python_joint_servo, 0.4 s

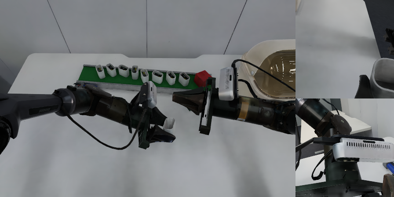R joints 18 80 -35 -70 -59 49, 259 -43 300, 29 95 -11, 95 -30 -12, 0. L joints -28 102 -51 -84 61 112, 216 -26 205, -17 -90 -41, -94 3 33, 48. Camera -13 33 677, 58 0 -82, -1 -100 0
right.servo_j([0.307, 1.403, -0.605, -1.218, -1.030, 0.850])
right.gripper.move(0.000)
left.servo_j([-0.491, 1.785, -0.895, -1.471, 1.064, 1.952])
left.gripper.move(0.048)

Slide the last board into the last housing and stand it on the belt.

right.servo_j([0.336, 1.421, -0.541, -1.147, -1.066, 0.753])
left.servo_j([-0.490, 1.791, -0.896, -1.484, 1.095, 1.967])
left.gripper.move(0.003)
